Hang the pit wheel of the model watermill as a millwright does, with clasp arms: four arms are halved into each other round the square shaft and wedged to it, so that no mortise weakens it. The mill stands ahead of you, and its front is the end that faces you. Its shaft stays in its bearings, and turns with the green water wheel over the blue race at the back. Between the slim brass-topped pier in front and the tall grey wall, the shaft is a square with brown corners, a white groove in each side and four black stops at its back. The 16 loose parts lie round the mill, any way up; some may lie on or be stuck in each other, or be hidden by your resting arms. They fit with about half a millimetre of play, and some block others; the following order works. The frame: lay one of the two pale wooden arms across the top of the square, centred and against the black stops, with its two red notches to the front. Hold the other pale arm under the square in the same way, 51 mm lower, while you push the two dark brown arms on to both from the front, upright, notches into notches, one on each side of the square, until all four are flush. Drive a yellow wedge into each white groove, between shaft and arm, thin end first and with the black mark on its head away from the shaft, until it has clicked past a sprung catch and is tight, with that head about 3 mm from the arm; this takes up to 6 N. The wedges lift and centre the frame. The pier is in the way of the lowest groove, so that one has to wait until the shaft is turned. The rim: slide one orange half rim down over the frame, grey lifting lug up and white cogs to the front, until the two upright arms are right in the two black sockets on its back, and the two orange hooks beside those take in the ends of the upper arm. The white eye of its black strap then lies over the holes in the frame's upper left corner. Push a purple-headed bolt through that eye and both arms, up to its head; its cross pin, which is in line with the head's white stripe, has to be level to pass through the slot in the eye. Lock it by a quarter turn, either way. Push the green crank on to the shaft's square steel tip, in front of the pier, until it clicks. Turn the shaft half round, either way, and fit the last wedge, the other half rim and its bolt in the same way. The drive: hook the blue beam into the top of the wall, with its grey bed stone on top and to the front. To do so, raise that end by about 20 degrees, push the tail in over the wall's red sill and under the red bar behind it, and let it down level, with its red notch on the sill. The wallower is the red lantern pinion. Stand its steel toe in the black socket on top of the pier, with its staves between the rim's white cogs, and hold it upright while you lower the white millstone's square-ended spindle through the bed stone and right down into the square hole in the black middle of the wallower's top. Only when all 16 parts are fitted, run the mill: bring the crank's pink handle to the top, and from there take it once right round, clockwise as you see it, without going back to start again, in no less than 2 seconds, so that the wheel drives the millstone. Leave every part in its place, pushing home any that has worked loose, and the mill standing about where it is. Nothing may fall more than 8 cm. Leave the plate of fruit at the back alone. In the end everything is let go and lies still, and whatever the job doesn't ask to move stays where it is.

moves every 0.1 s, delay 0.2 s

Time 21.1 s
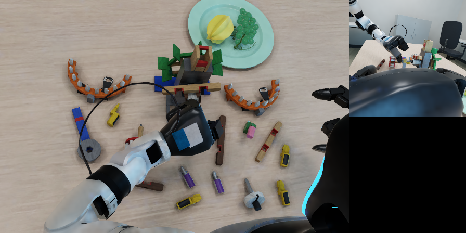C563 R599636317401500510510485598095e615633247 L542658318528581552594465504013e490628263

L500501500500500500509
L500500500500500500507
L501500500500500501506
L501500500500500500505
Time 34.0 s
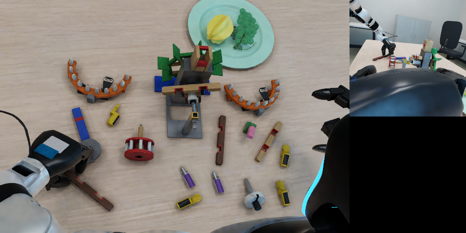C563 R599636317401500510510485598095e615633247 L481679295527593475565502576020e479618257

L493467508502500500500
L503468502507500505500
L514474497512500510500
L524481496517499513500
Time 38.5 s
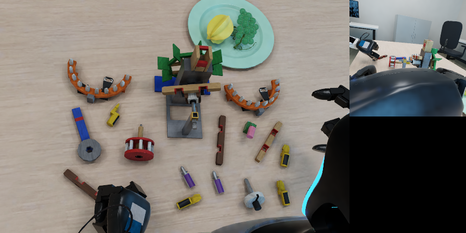C563 R599636317401500510510485598095e615633247 L502677279460586531560499580020e490625226

L496505502
L497504501
L498502501e497501508
L498502501e496501508
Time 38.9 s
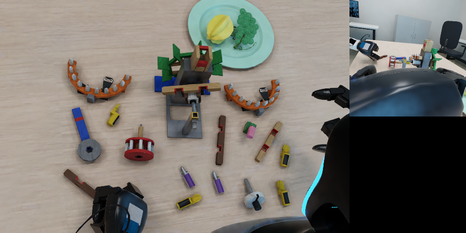C563 R599636317401500510510485598095e615633247 L501678279460586531559499580020e490625227

L498502500500499501479
L497502500499498501479
L497501500499499501487
L498501500499500500490
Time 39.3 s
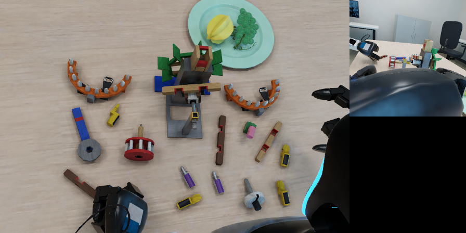C563 R599636317401500510510485598095e615633247 L501679280460586531559499581013e489626228

L499501500500500500490
L500500500500500500490
hold
hold
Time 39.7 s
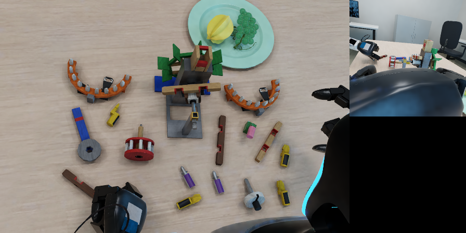C563 R599636317401500510510485598095e615633247 L501679280459586531559499581013e489625229

hold
hold
R499498500502497492460 L500489500
R499497500505494485460 L500478500
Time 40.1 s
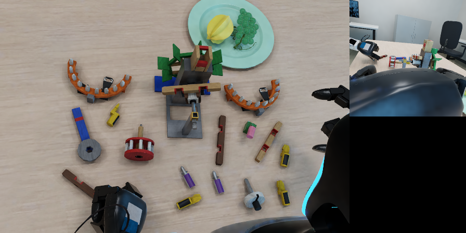C563 R599636317401500510510485598095e615632247 L501679280459586531559499581013e488624229

R497498499507492480460 L498467507501500498490
R496499498507492480460 L496462514502498497490
R496499498505494486464 L496470514502497497490
R496500498504495487476 L493473518502498497490
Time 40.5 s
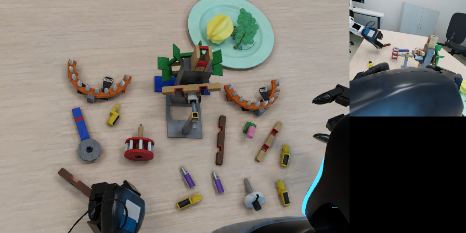C563 R598635317402518504499477597047e617631248 L498671281459587527558502582013e484620229

R496501498504495487487 L487474523502498497490e484480517
R496501498505494485495 L483472525502498497490e483477520
R496503497505494485500 L483472526503500498490
R495504497505494485500 L483471526504502500490
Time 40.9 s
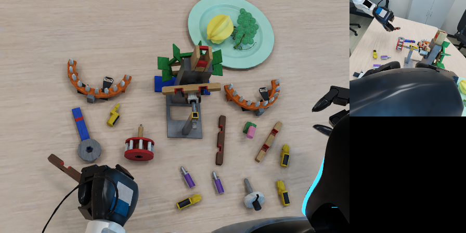C563 R597635316406535498488472595024e619630248 L493661287460588525556502583013e477611234

R495504497505495486500 L484471528504504502490
R494506496506494484500 L492480519504503500490
R493508495507493481500 L498488512504501499490
R492510495507492479500 L501493507504500499490
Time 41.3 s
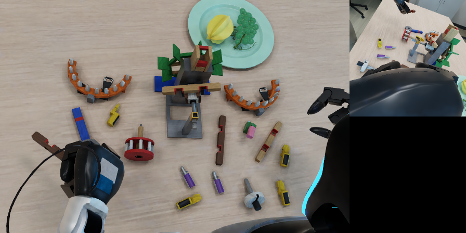C563 R595637314414551495476469592024e621628248 L487655293459587527558503581013e474604239

R492511495507492478500 L501494506503500500490
R491513495507492478500 L501494506503501500490
R491514494508491479500 L501494506504501500490
R491516494508491479500 L501495505503501500490
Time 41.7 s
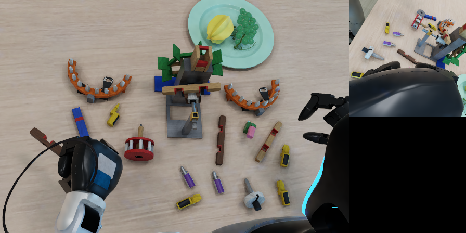C563 R592641312428569493461468587024e621628247 L487654293459587527558502581013e474603239

R491517494508492478500 L500497503
R491519495508492478500 L500498502
R492520495507492478500
R493523496507492479500
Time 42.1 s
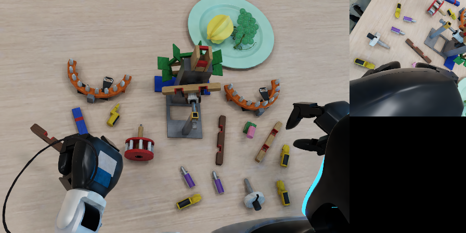C563 R589646310448585494445472579024e622627246 L487653294460587529559500581013e474603239

R493524496507492479500
R494525496507492480500
R495523497506493482500
R497520498505495486500
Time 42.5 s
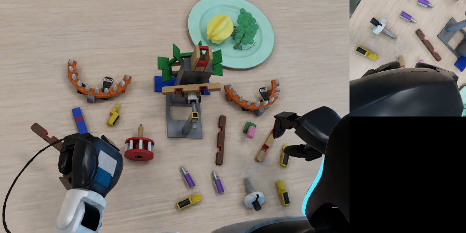C563 R587654309471596498432480570024e621628245 L488653294460587529559500581013e474603239

R498517499504496489500
R499514500503497491500
R499511500503497493500
R499510501503498494500
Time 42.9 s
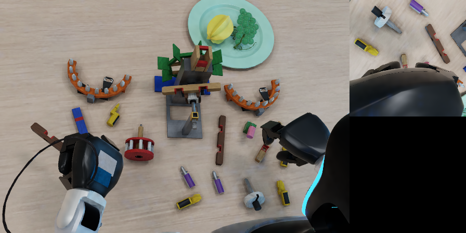C563 R586660308485599502425487565024e620629245 L488653294460587529559500581013e474603239

R499509501502498494500
R498509500502498494500
R499508500502498495500
R499506501502499497500
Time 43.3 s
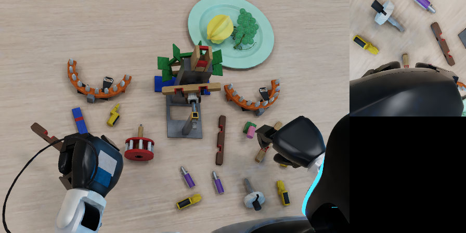C563 R586664308492600505422491562024e619629245 L488653294460587529559500581013e474603239

R499503501
hold
hold
hold
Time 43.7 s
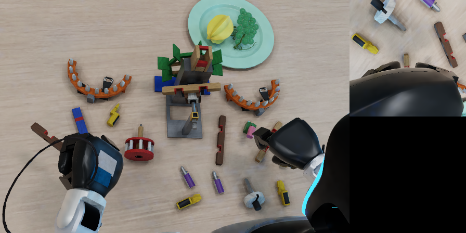C563 R586665308495600506421492561024e618630245 L488653294460587529559500581013e474603239

R499510501502498494500
R500520501504495488500
R501524501504495489500
R501522500502497492500
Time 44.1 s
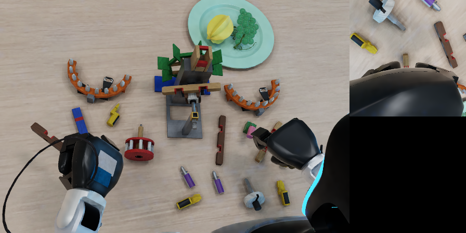C563 R585669308502600509419496559024e617631245 L488653294460587529559500581013e474603239

R501518501501499496500
R501516501
R501513501
R501511500
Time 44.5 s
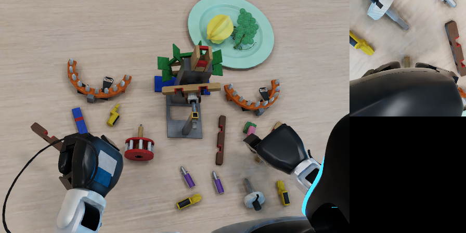C563 R586674309507599511418499557024e616632246 L488653294460587529559500581013e474603239

R501510500
R500509500
R500508501
R500507501
